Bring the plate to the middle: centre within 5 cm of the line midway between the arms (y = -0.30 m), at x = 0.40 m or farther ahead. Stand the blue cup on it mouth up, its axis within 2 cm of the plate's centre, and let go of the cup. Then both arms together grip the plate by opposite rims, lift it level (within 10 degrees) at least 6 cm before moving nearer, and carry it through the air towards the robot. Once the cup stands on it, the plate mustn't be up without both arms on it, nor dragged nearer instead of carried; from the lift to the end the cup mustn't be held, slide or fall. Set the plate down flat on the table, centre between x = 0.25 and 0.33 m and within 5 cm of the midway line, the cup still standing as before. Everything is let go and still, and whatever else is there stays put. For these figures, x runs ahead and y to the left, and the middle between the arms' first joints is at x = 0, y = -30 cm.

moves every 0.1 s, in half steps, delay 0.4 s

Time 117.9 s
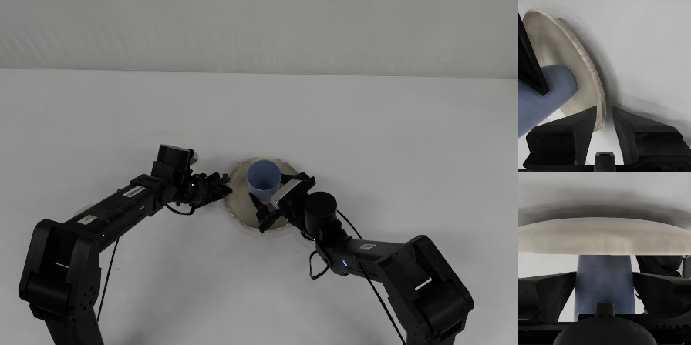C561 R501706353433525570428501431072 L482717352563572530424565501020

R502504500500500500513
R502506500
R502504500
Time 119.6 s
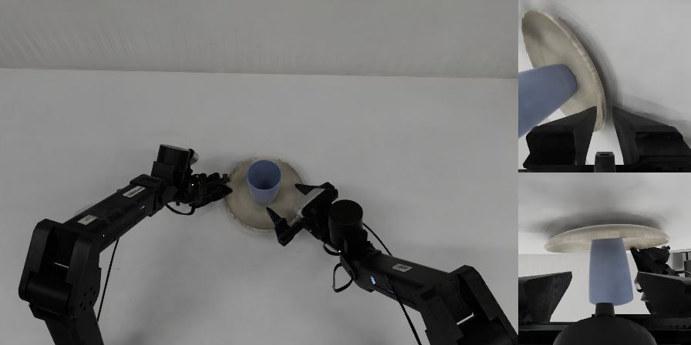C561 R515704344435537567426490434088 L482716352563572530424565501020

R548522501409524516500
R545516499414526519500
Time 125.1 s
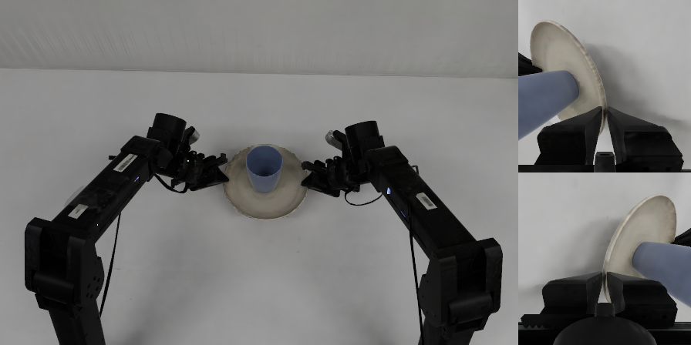C561 R526701351437575519424435503007 L482700353565575514424565502006

R495500402 L498500406
R496498406 L499498410
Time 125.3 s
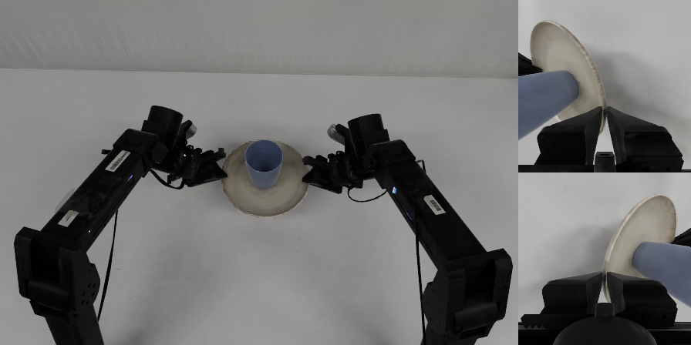C561 R525694348437575519424435503007 L482694349565575514424565503006

R496514417 L499514418
R496532425 L498530424
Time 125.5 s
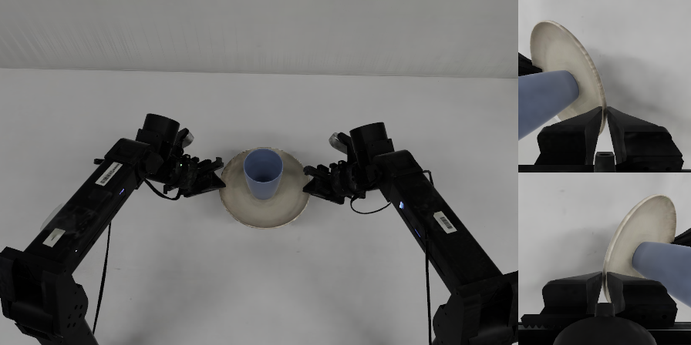C561 R525691339437575518424435504007 L482691340565575512424565502006

R497558453 L499558455
R500574482 L500572484
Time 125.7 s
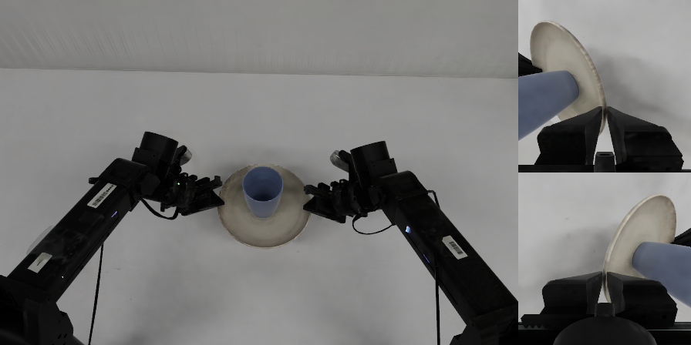C561 R525692329437575518424435505007 L481691330565575512424565501006

R500578500506500501495 L500576502
R499572506506500501495 L499572506
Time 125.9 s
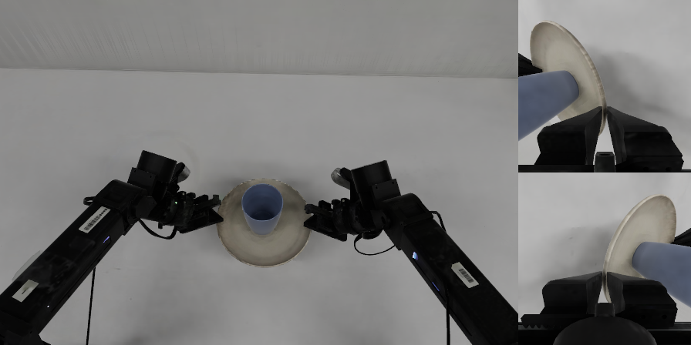C561 R524693320437575518424435504007 L481693322565575512424565501006

R500554508506500501495 L500552510
R500538510506500501495 L500536510
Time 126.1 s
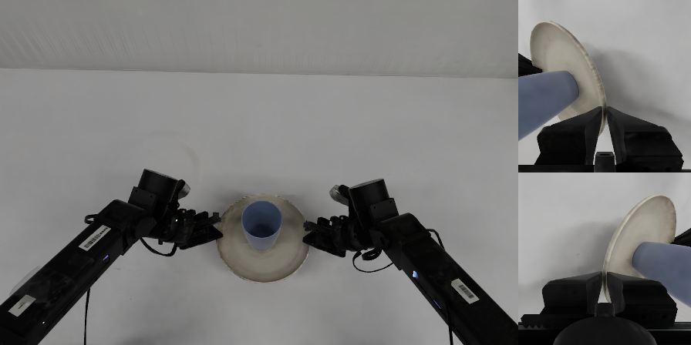C561 R524700315437575517424435505007 L481699317565576511424565501006

R502524510506500499495 L502524510
R501522506 L502520508
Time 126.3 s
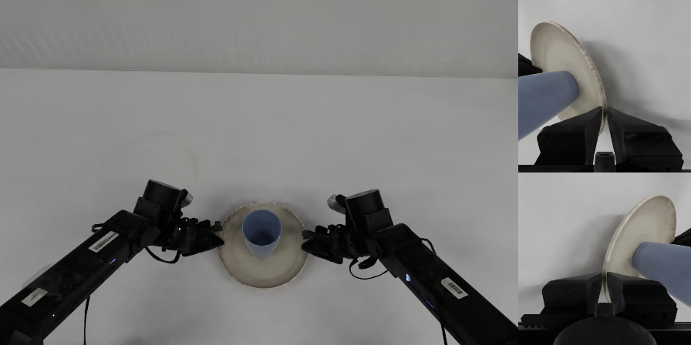C561 R524708314436575517424435505007 L481707316564576511424565501006

R501512504 L501510506
R501504504 L501502504
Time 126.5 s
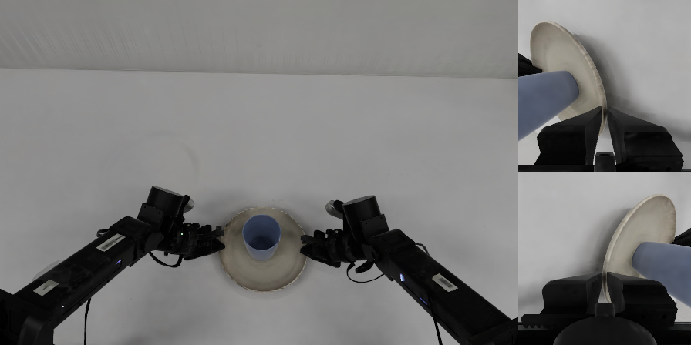C561 R524713315436575517424435505007 L481713316564576511424565501006

hold
hold
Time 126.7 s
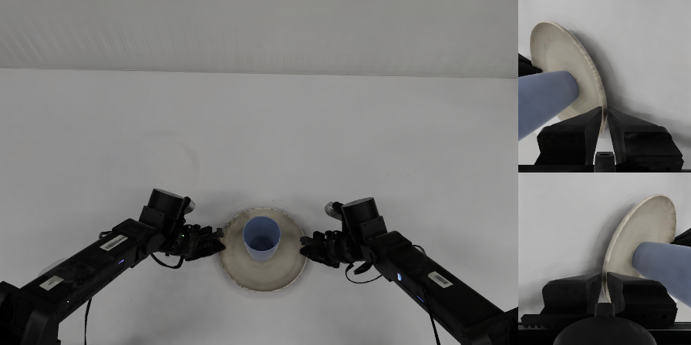C561 R524716315437575517424435504007 L481715316564576512424565501006

R500500502502500500523 L500498502500498500522
R500498500502500500523 L500496500500498500522
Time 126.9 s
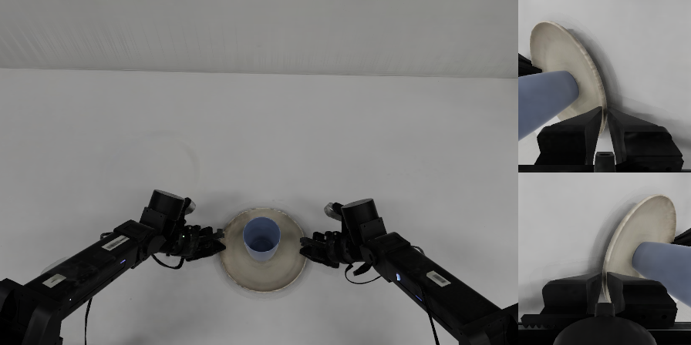C561 R524716315437575518424435504007 L481716317564575513424565502006

R501496498500500500516 L500496500500500500516
R501496498 L499496502
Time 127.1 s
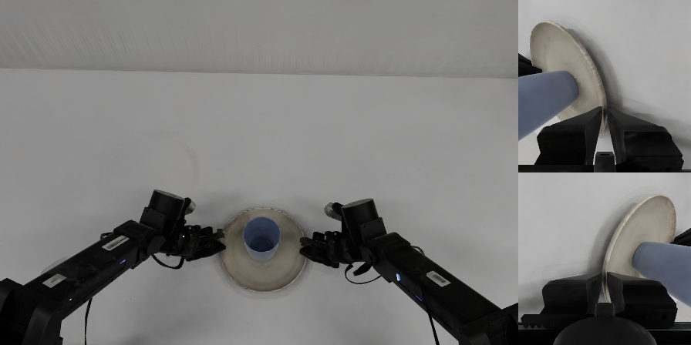C561 R524717315437575518424435503007 L481716317564575513424565502006

R510490498 L490488500
R518480498 L484480500
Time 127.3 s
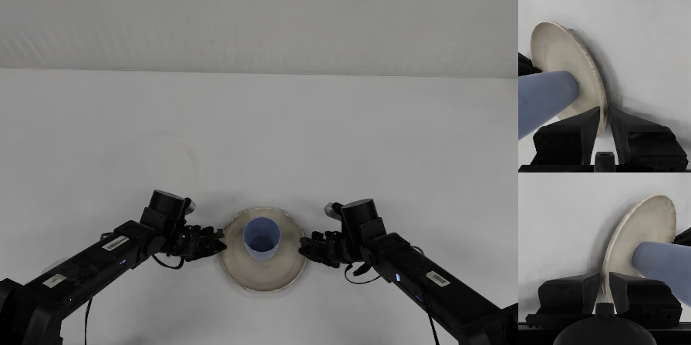C561 R524716316437575519424435503019 L481716317564575513424565501018

R528468497 L473468500
R532462496 L467460500
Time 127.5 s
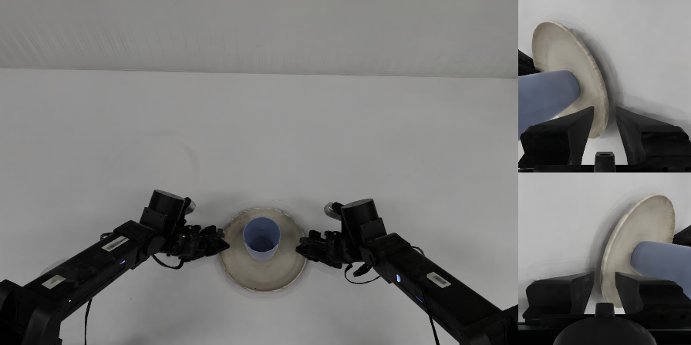C561 R524716316436575519424435503028 L481716317565575513424565501027

R546446495 L452444499
R558432492 L441432496499504502500
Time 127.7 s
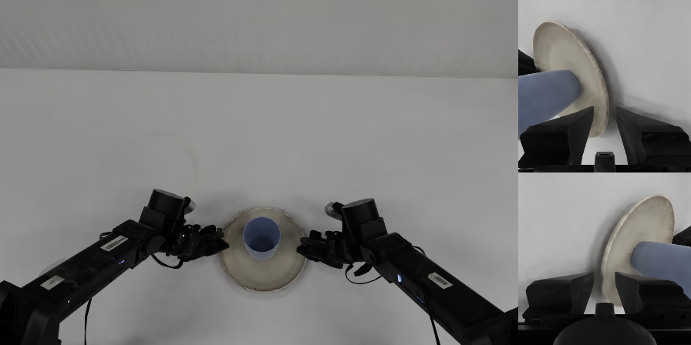C561 R525715316437575519424435503028 L480715317564575513424565501027

R561428489 L439430494
R556434484 L444434489
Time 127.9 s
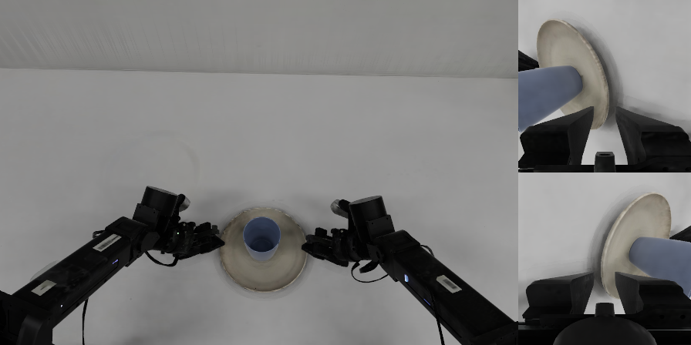C561 R528712316437575520424435503028 L478711317564575514424565501027

R541452484 L458452488498504499500
R528466487 L470464489
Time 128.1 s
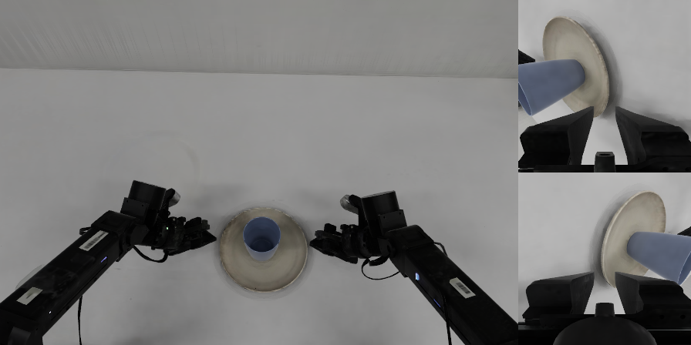C561 R532706316437575520424435503028 L473705318564575514424565501027

R512484489 L486482491
R504492493 L497492495
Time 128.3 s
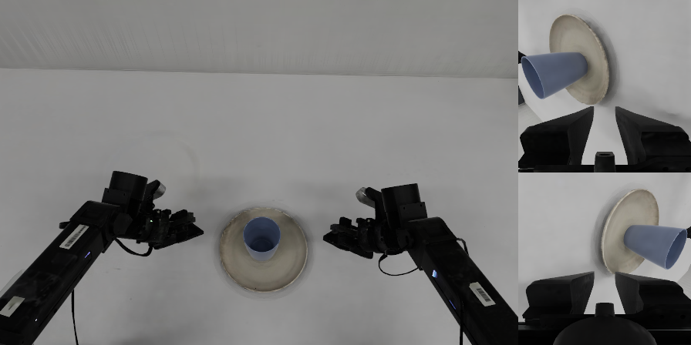C561 R538699317437575521424435503028 L467698319564576515423564501027

R501496494 L499496496
R499496496 L499496496
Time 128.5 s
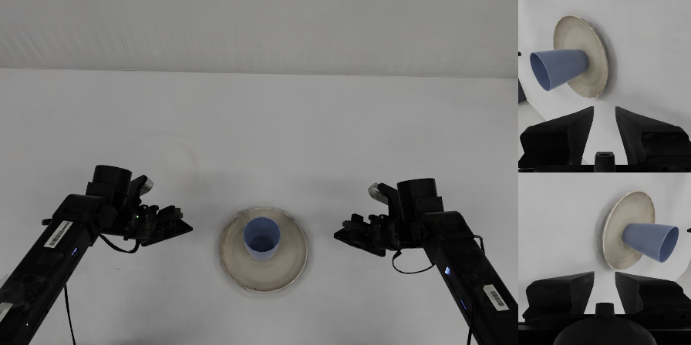C561 R542694316437575520423436503028 L463694319564575514424565501027

R499496496 L501496496
R499496496 L501496498
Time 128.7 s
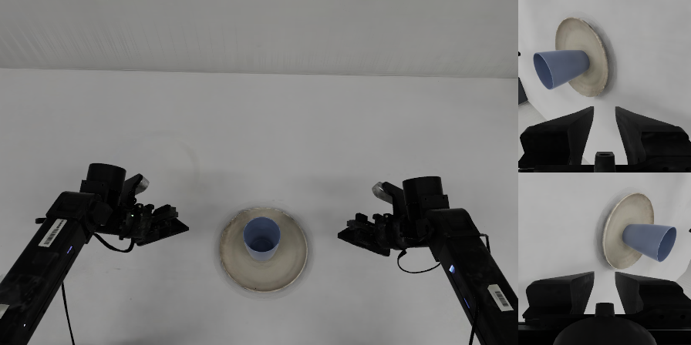C561 R543693315437576519423436503028 L462693318564575514424565501027

hold
hold
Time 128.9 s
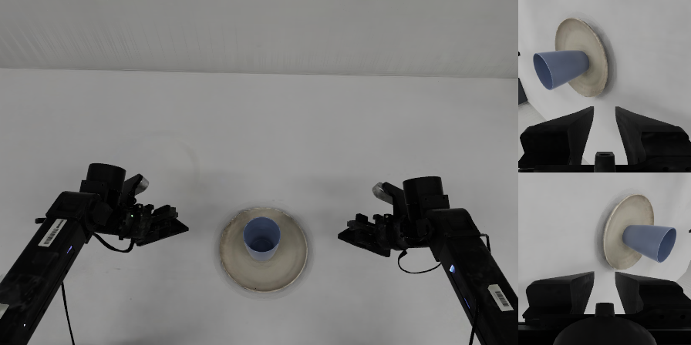C561 R543693315437576519423436503028 L462693318564575514424565501027

hold
hold
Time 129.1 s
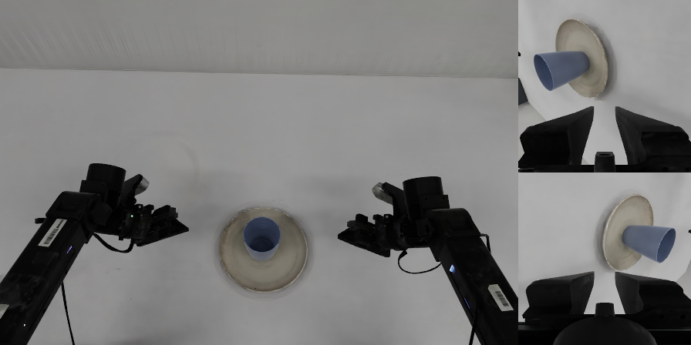C561 R543693315437575519424436503028 L462693318564575513424565502027

hold
hold
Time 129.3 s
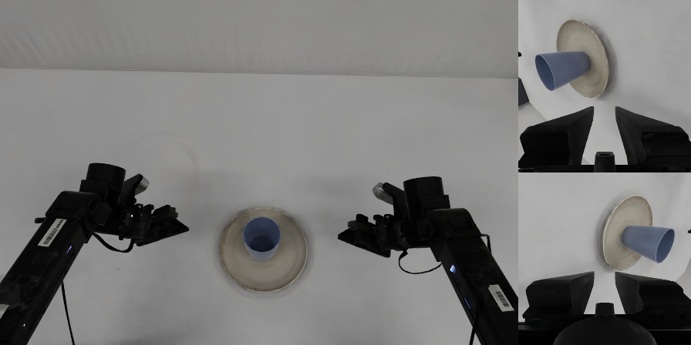C561 R543693315437575518424435503028 L462692318565575513424565502027

hold
hold
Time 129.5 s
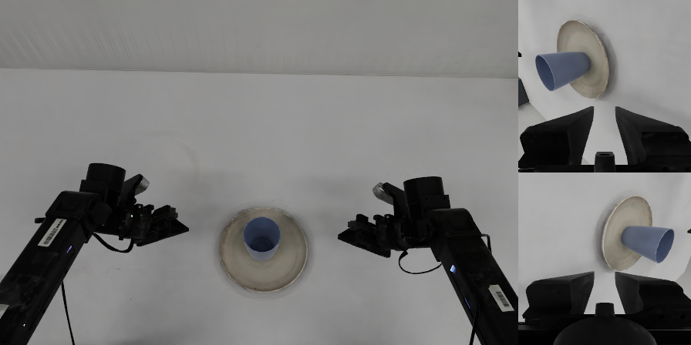C561 R543693315437575518424435503028 L462692318565575513424565502027

hold
hold
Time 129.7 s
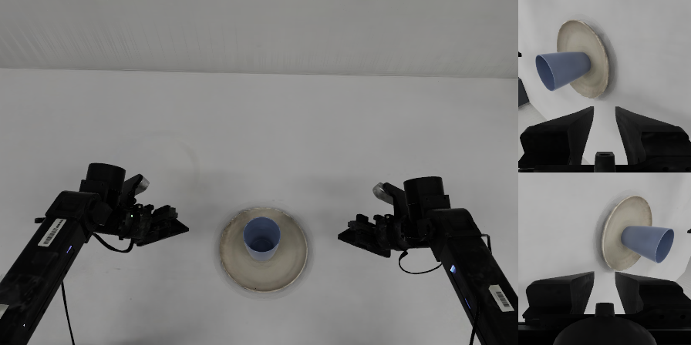C561 R543693315437575518424435503028 L462692318565575513424565502027

hold
hold
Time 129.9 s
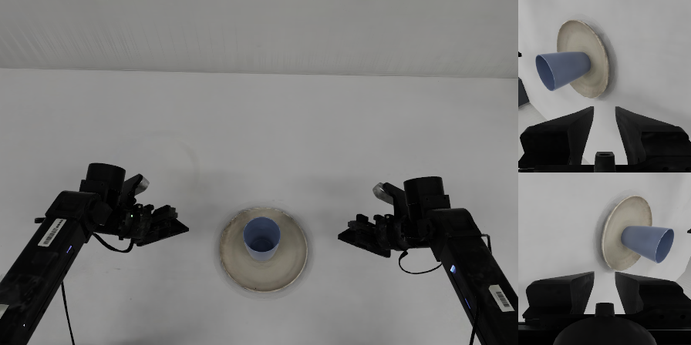C561 R543693315437575518424435503028 L462692318565575513424565502027

hold
hold
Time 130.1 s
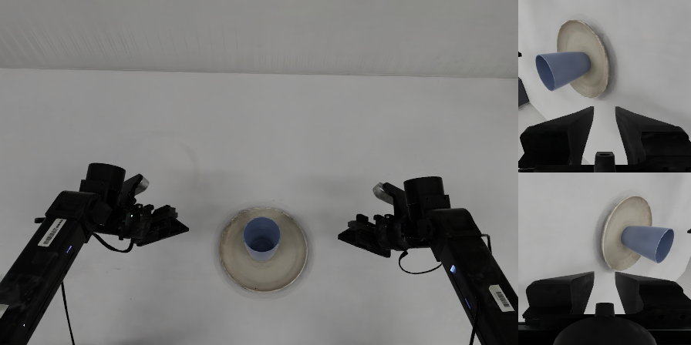C561 R543693315437575518424435503028 L462692318565575513424565502027

hold
hold
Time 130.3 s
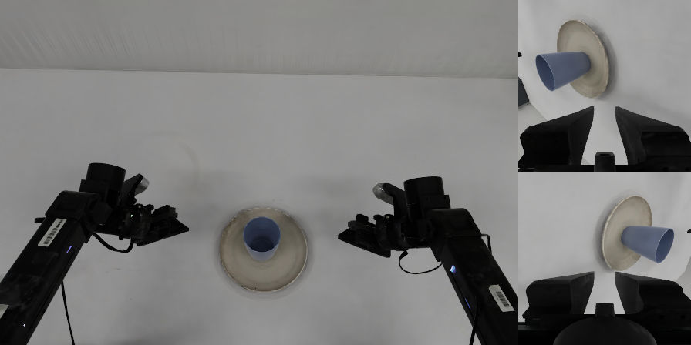C561 R543693315437575518424435503028 L462692318565575513424565502027

done
